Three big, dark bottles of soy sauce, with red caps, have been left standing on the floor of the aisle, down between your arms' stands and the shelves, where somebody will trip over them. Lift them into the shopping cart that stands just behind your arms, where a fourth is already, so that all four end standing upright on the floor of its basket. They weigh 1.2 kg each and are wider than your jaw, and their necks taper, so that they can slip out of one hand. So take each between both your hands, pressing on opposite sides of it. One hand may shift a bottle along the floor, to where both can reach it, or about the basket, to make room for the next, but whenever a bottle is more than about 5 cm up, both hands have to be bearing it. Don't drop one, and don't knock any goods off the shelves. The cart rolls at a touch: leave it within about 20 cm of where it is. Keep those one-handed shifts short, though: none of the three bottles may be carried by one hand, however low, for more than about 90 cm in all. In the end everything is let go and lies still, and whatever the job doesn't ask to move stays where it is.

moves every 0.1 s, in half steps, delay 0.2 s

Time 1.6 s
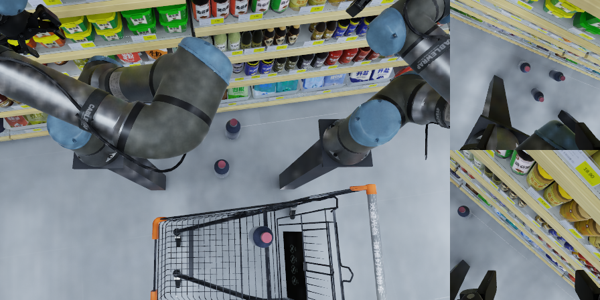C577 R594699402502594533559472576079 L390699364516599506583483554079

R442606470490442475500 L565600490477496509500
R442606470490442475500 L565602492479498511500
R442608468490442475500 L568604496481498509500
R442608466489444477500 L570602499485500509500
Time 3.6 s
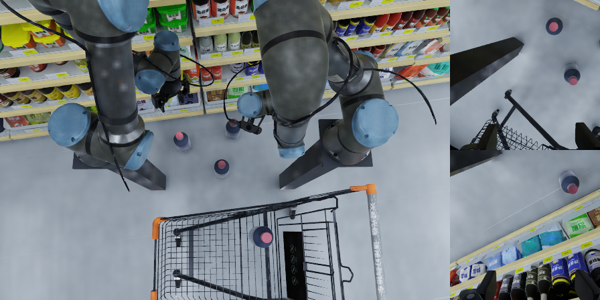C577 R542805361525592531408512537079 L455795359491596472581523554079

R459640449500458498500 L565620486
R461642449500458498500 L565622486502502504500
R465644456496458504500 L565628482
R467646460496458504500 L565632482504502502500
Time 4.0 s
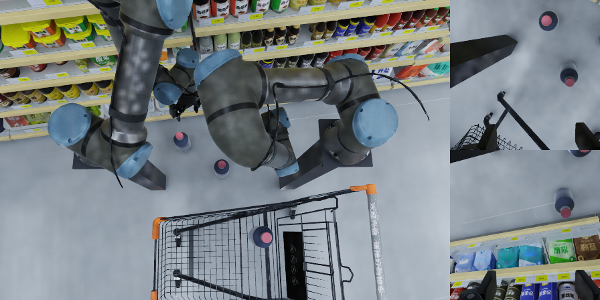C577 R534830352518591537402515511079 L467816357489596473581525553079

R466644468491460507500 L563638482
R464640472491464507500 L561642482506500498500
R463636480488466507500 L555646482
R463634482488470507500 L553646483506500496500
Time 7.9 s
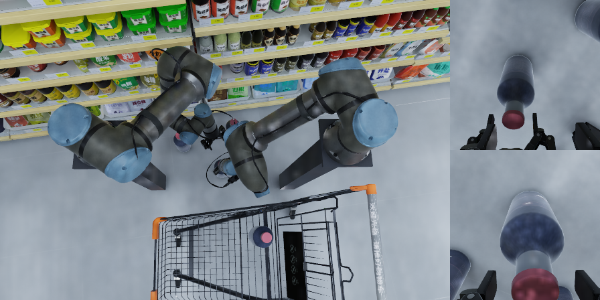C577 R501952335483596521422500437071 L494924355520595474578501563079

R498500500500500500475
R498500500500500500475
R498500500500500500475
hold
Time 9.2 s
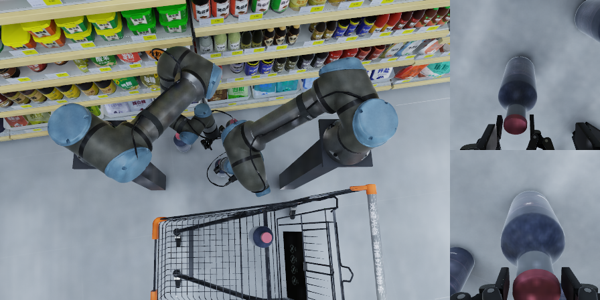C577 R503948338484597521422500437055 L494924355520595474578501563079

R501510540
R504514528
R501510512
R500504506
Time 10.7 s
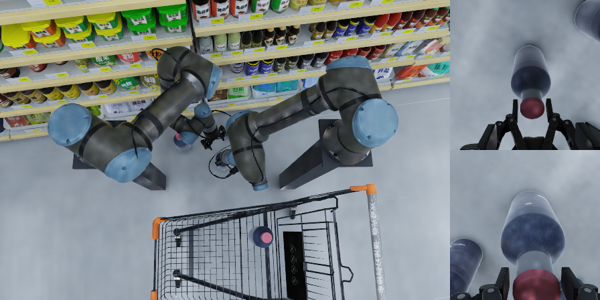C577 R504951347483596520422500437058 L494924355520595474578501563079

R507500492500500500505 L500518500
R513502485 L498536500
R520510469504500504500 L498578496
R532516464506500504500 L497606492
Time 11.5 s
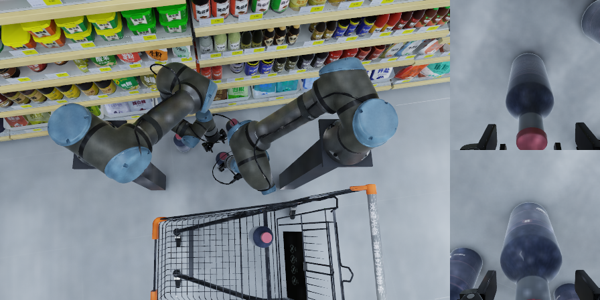C577 R509955339481595523422500437079 L495944356520595474578501563079

R509570493 L499602490
R504570502 L499588488
R495556510 L503558484
R495542518 L507544478
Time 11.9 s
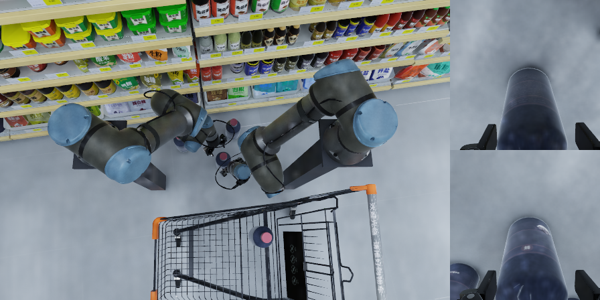C577 R511966336479594525422500437079 L495966356520595474578501563079

R491522517 L510522477
R491514517 L510516477
R495504510 L503506484
R500502506 L501504490
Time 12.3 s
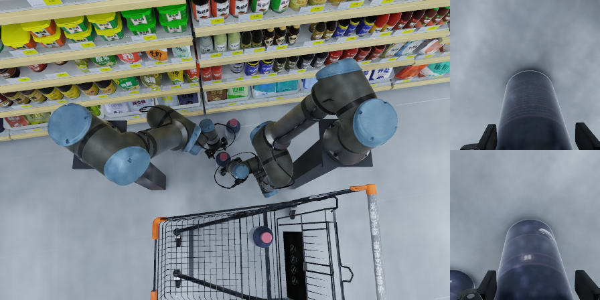C577 R509973338479594526422500437079 L497973353520595474578501563079

R504502502 L496502494
hold
L496502496
L496502494
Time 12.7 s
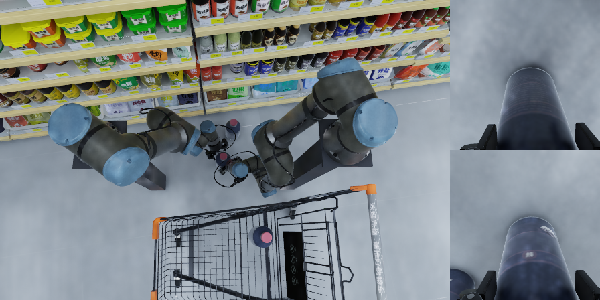C577 R509974339479594526422500437079 L498973352520595474578501563079

L496502496
hold
hold
hold
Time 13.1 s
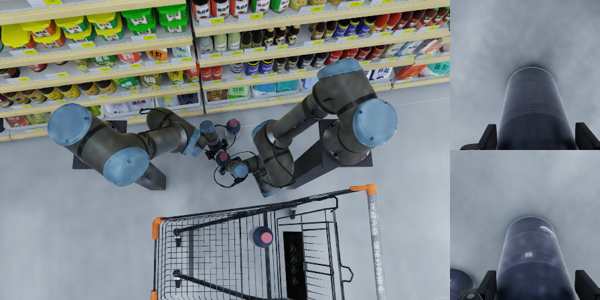C577 R509974339479594526422500437079 L497974351520595474578501563079

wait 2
R500498500 L500498500
L502498500
R498498502 L502498498
R492498499 L504498500
R494498502 L502498496
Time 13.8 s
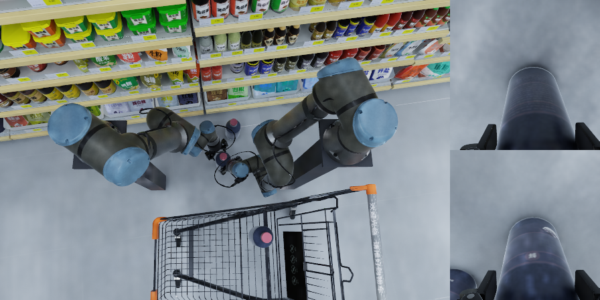C577 R510974340480594526422500437079 L497974351520595474578501563079

R498498502 L504498496
R496498504 L504498496
R494496502 L504498496
R494496502 L502498498
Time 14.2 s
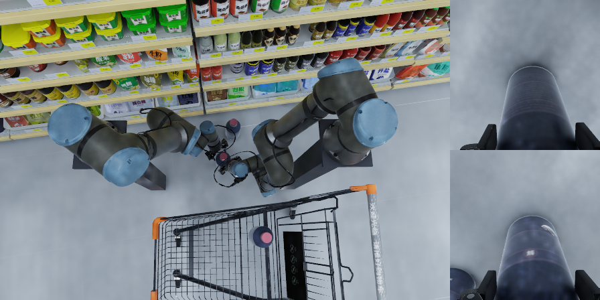C577 R509973340480594526422500437079 L497973351520595474578501563079

R498498502 L502498496
R496498504 L502498498
R496498504 L504496496
R498498504 L502498496
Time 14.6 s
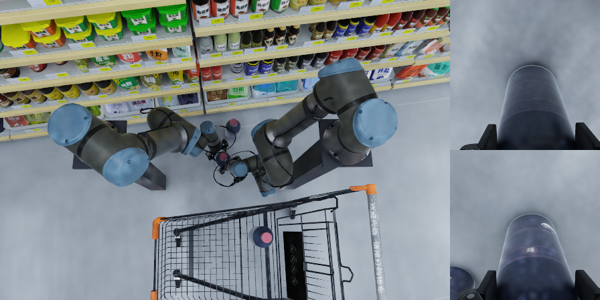C577 R508973340480595525422500437079 L498973351520595474578501563079

R496496504 L502498496
R496494504 L502498496
R494494504 L502496494
R494490504 L503492492
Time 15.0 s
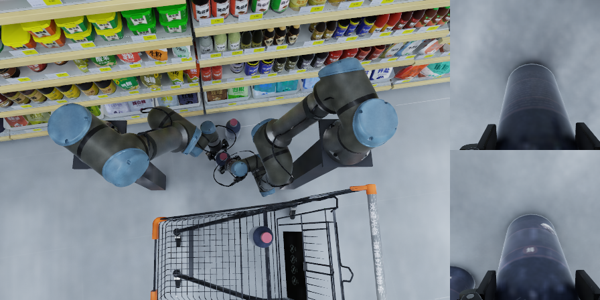C577 R508973341480595525422500437079 L498973351520595474578501563079

R494488504 L503490492
R492480503 L502484494
R492476501 L501480492
R492480501 L501484492
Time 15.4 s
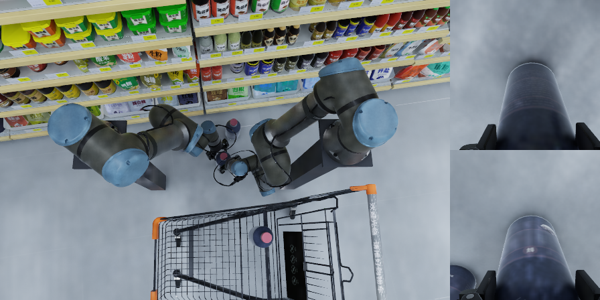C577 R509972341480595525422500437079 L498971351520595475578501563079

R492488501 L501492492
R492496503 L501500492
R492496503 L501500492
R492496503 L501500492
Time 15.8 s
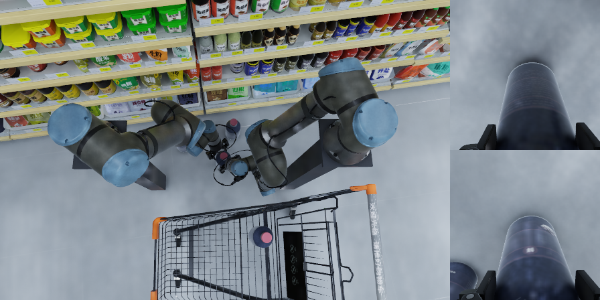C577 R509970341480595525422500437079 L498969351519595475578501563079

R492496503 L501500492
R492496503 L501500492
R492496503 L501500492
R492496503 L501500492
R492496503 L501500492
R492496503 L503500492
R492496503 L503500492
R496480504 L504484494
R500464506502502502500 L508468495
R505430508502506502500 L514434499498504498500
R509410511500508502500 L520414501498506498500
R511386513500508502500 L522390503498508500500
R515382513500508502500 L524386502498508500500
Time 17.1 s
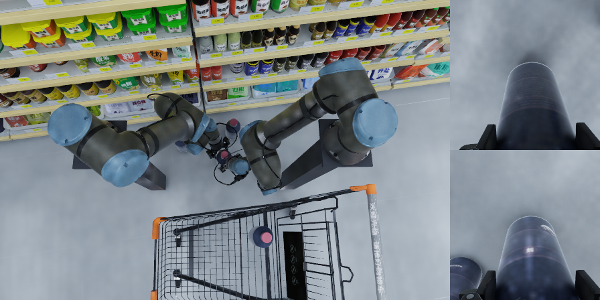C577 R510962342481595525421500438079 L500962352520595475578500562080

R511378513502508502500 L522380501500508500500
R513378511502508502500 L520382499500508500500
R511376511502508502500 L518380497498508500500
R511376509502508500500 L518380495498508500500
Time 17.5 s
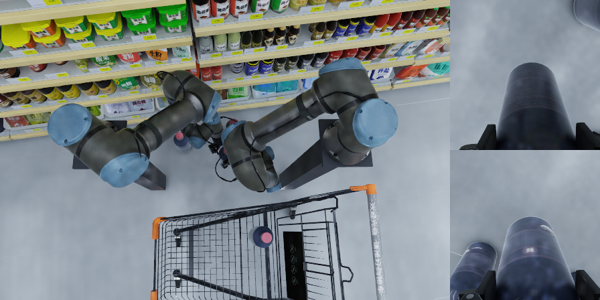C577 R513942343482595526419500442079 L504941354518595474581500558080

R508376507502508500500 L514380493498508500500
R508376505502508500500 L513380491498508500500
R504374500502508502500 L511378489498508500500
R502374500502508502500 L509378487498508500500
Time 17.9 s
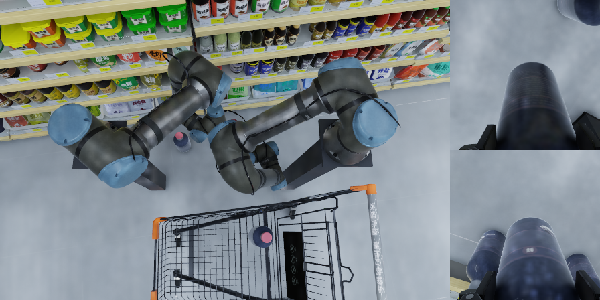C577 R516918344483595527416500446079 L507917355517595473584500554080

R498376496502506502500 L503378482498508500500
R496374496502506502500 L501378482498508500500
R493376491502506502500 L497378478498508500500
R491376491502506500500 L495378478498506500500
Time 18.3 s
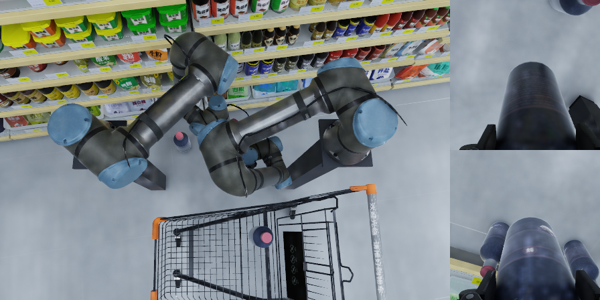C577 R517898343484595527414500449079 L508898354516595472586500551080

R485378487502506500500 L488380473498506500500
R483376485502506500500 L486380471
R479380479502506502500 L480384465498506500500
R478382474502506502500 L478384463
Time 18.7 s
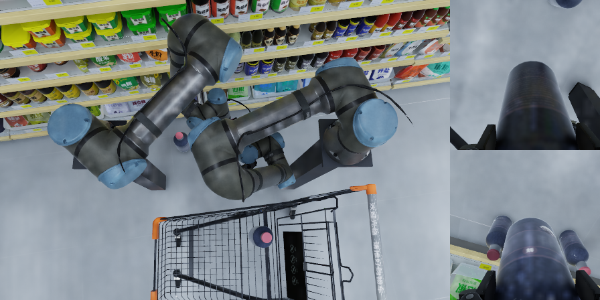C577 R515877340485595528412500452079 L507876351515595472588500548080

R476390472 L477392458
R478396472 L479398459500504500500
R480406473 L481408459
R480410471 L481412457
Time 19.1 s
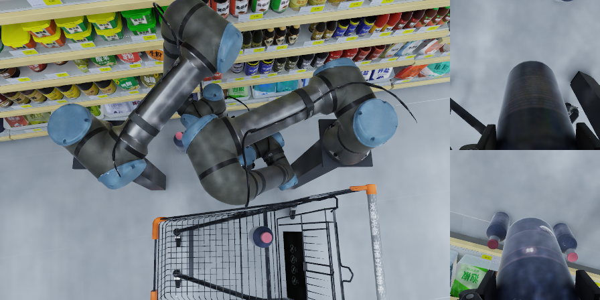C577 R511856334485595528411499455079 L504856346514595471589500546080

R482416471 L481418455
R484418469 L483420455
R486422469 L485424453
R488424467 L487426453
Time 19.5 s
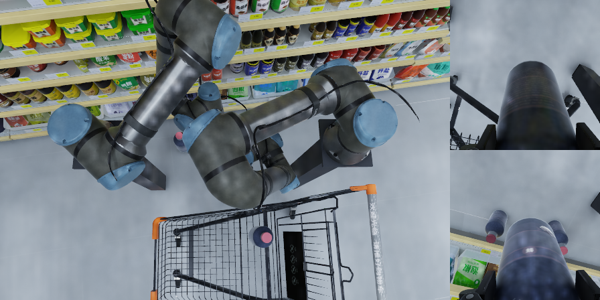C577 R507839327485595528411499455079 L500839339514595472589500545080

R490428467 L487430453498498500500
R492430467502498500500 L489432453
R494434468 L491434451498496500500
R496434468502496500500 L493436451498496500500
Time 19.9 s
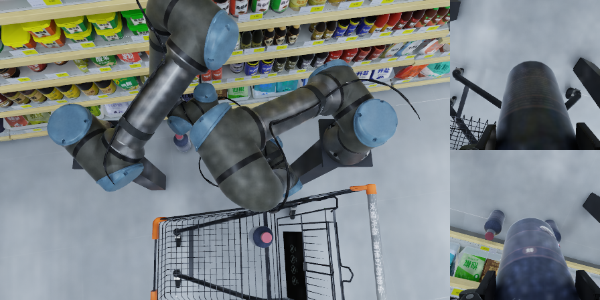C577 R505827320485595528411499455079 L498826332514595472589500546080

R496438468502494500500 L493438451498494500500
R498440470502494500500 L495440452498494500500
R496442468 L495442452
R498444468502496500500 L497444452498496500500
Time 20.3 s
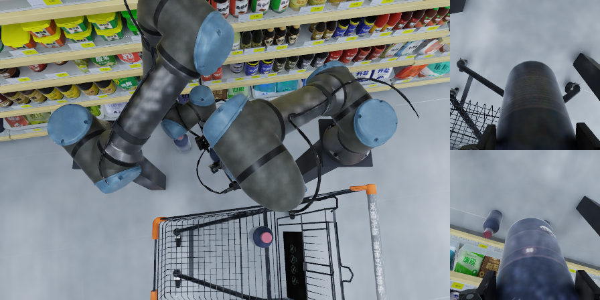C577 R504816313484595528413500451079 L496815325515595472587501549080

R500446468502494500500 L497446452496494498500
R500448468502492502500 L499448452498492498500
R502450468502494502500 L499450452498494498500
R500452468502494502500 L499452452500494500500
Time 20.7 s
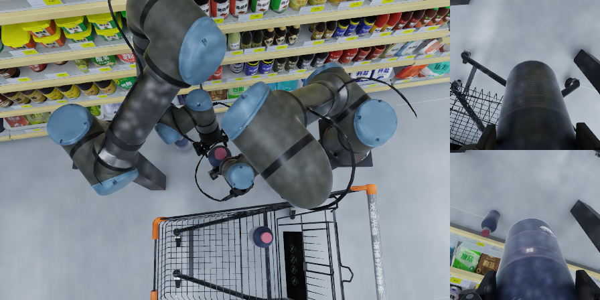C577 R504808307484595527414500449079 L496807318516595472586501551080

R500454470502494500500 L499454454498494500500
R500456470502492500500 L499456454498492500500
R502458470502492500500 L499458454498492500500
R502460468502492502500 L499460452498492498500
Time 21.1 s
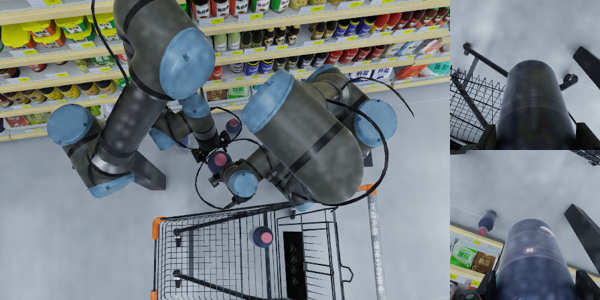C577 R504799300482595527416500445079 L496799311517595473584501555080

R502462470502492502500 L501462456498494498500
R502464472502494502500 L501464458498494498500
R500472474502494500500 L501472460498494500500
R500480476502494500500 L498480462500492500500
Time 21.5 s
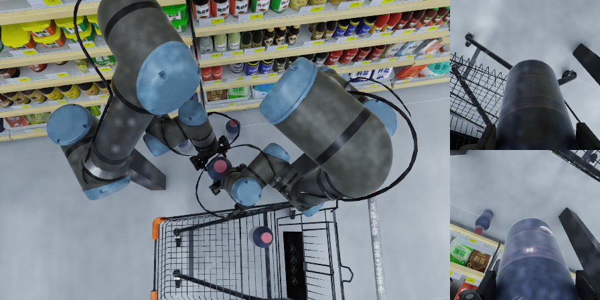C577 R504793293481595526419500441079 L495792304519595474581501559080

R497486478502492500500 L498486464500492500500
R499488478500492502500 L500486466500492498500
R497486478500492502500 L498486464498494498500
R499486478502492502500 L500486464498494498500
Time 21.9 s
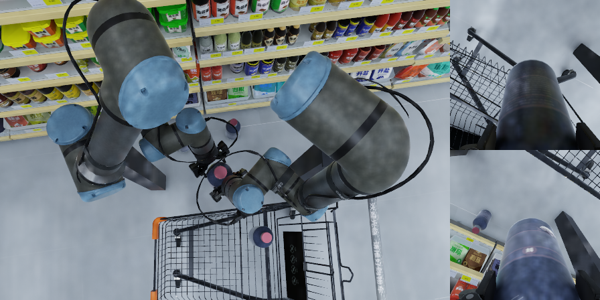C577 R504789288480595525422500437079 L495789298519595475578501563080

R499486478502492500500 L500484464498494500500
R497486478502492502500 L500486464498492500500
R497486478502494502500 L498484466500492500500
R497486478502494502500 L500484466500492498500
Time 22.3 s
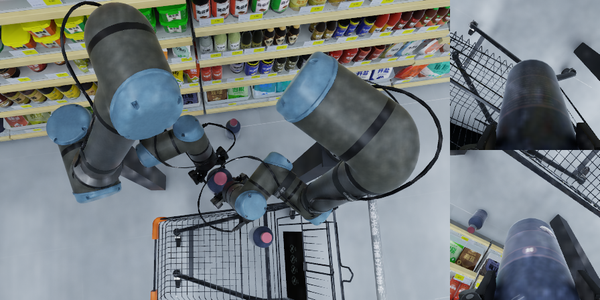C577 R505787283479595524425500434080 L495786292520595475575501566080

R497486478502494502500 L498484466500494498500
R497486478500492500500 L500486466498494498500
R497486478502492500500 L500486466498494498500
R497486478502492500500 L500486466500492498500
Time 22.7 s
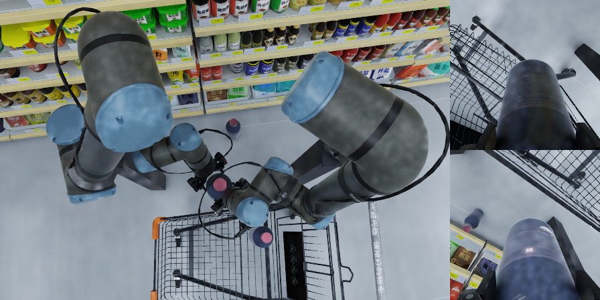C577 R504785278477595523428500430079 L494784287522595477571501570080

R497486478502492502500 L500484466500492498500
R497486478500492502500 L500484466500492498500
R497486478500492502500 L500484466498494498500
R497486478502494502500 L502484464498494498500
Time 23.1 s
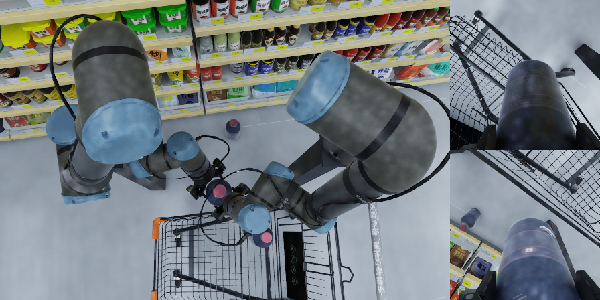C577 R504783273477595522432500427079 L494782281523595478568501574080

R497486478502494502500 L502484466500494498500
R497486478502494502500 L502484466500492498500
R497486480502492500500 L502484466500492498500
R497490488 L504488476
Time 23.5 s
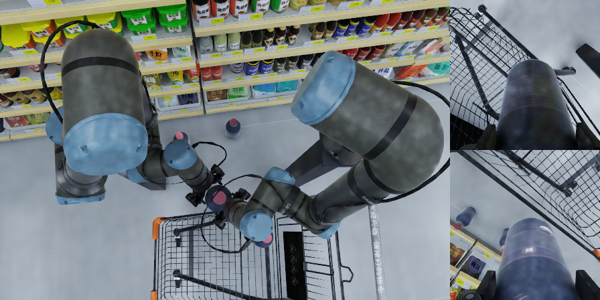C577 R504781268475595521435500424079 L493780276524595479564501577080

R497490488502494500500 L504488476498496500500
R497490486500494502500 L504488474498496500500
R495486478500492502500 L502484464498494498500
R495486478500494502500 L504484466500494498500
